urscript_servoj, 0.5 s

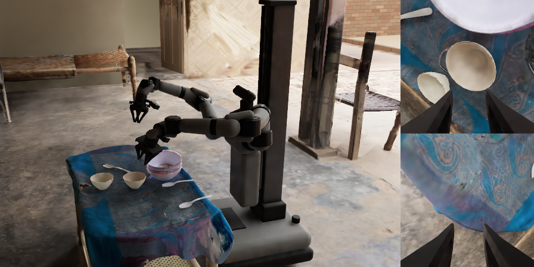R joints 25 106 66 -95 38 -43 -96, 474 -360 154, 27 27 -92, 66 65 38, 31. L joints -91 55 -70 -95 5 -21 -62, 525 96 131, 27 -34 -90, -54 72 -43, 35. Torso joints 80. Base. Camera 788 1733 846, -28 -90 -34, -95 30 0
servoj([0.4389, 1.8443, 1.1518, -1.6606, 0.6711, -0.7432, -1.6819]) # right
rq_move(167) # right
servoj([-1.5943, 0.9628, -1.2239, -1.6653, 0.0849, -0.3705, -1.0750]) # left
rq_move(156) # left
set_torso([0.080])
set_base([0.000, 0.000, 0.0000])

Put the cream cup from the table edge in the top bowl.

rq_move(164) # right
servoj([-1.5024, 0.7425, -1.0958, -1.3593, 0.0145, -0.4314, -1.1929]) # left
rq_move(140) # left
set_base([0.000, 0.000, -0.0003])
